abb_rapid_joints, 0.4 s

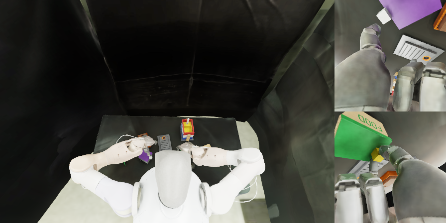R joints 100 -53 -42 119 -88 -9 -28, 348 -76 82, -6 25 -97, -97 -23 0, 13, tips -41 -86 196, -40 -106 195, -22 -78 97, -3 -80 91, 16 -85 80. L joints 86 -62 -13 118 -99 21 -18, 375 140 118, -8 0 -100, 93 -35 -8, 87, tips -58 49 197, -57 151 197, -25 78 97, -3 80 93, 15 86 83. Camera -113 10 1352, 56 0 -83, 0 -100 -1
T_ROB_R: MoveAbsJ [99.8,-52.6,-42.3,119.5,-87.9,-9.1,-28.5], vmax, fine, tool0;
T_ROB_R: g_MoveTo 13.2;
T_ROB_R: Set_thumb [-41.2,-85.9,195.5];
T_ROB_R: Set_index [-40.0,-106.3,194.8];
T_ROB_R: Set_middle [-21.8,-78.3,97.4];
T_ROB_R: Set_ring [-2.6,-79.8,90.8];
T_ROB_R: Set_little [15.7,-85.5,80.3];
T_ROB_L: MoveAbsJ [86.3,-62.4,-13.3,117.8,-99.4,20.8,-17.9], vmax, fine, tool0;
T_ROB_L: g_MoveTo 86.8;
T_ROB_L: Set_thumb [-57.7,49.3,197.5];
T_ROB_L: Set_index [-56.6,151.4,197.4];
T_ROB_L: Set_middle [-24.7,78.4,97.3];
T_ROB_L: Set_ring [-2.9,80.1,93.3];
T_ROB_L: Set_little [15.0,85.5,83.0];

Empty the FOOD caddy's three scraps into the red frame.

T_ROB_R: MoveAbsJ [98.5,-45.6,-24.8,107.5,-71.9,-4.7,-27.9], vmax, fine, tool0;
T_ROB_R: g_MoveTo 0.0;
T_ROB_R: Set_thumb [-41.2,-85.8,195.6];
T_ROB_R: Set_index [-40.0,-106.2,194.7];
T_ROB_L: g_MoveTo 89.3;
T_ROB_L: Set_index [-56.5,151.2,197.4];
T_ROB_L: Set_ring [-2.8,80.1,93.4];
